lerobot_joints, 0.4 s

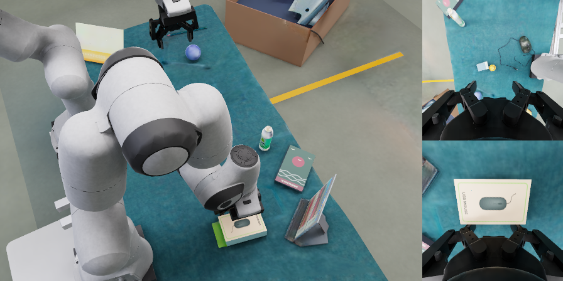R joints -4 12 5 -162 -12 174 63, 352 -225 20, 0 0 -100, -100 10 0, 85. L joints -1 -41 1 -153 0 113 44, 332 246 324, 1 0 -100, -100 0 -1, 85. Camera 113 -615 1080, 21 52 -83, 93 -36 0
{"right_j1.pos": -3.6, "right_j2.pos": 12.1, "right_j3.pos": 4.6, "right_j4.pos": -162.3, "right_j5.pos": -11.5, "right_j6.pos": 174.0, "right_j7.pos": 63.1, "right_grip.pos": 100, "left_j1.pos": -0.9, "left_j2.pos": -40.7, "left_j3.pos": 0.5, "left_j4.pos": -153.5, "left_j5.pos": 0.1, "left_j6.pos": 113.1, "left_j7.pos": 44.2, "left_grip.pos": 100}

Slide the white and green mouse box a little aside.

{"right_j1.pos": -4.2, "right_j2.pos": 11.4, "right_j3.pos": 4.9, "right_j4.pos": -162.5, "right_j5.pos": -11.1, "right_j6.pos": 173.8, "right_j7.pos": 62.2, "right_grip.pos": 100, "left_j1.pos": -0.9, "left_j2.pos": -40.7, "left_j3.pos": 0.5, "left_j4.pos": -153.5, "left_j5.pos": 0.1, "left_j6.pos": 113.1, "left_j7.pos": 44.2, "left_grip.pos": 100}
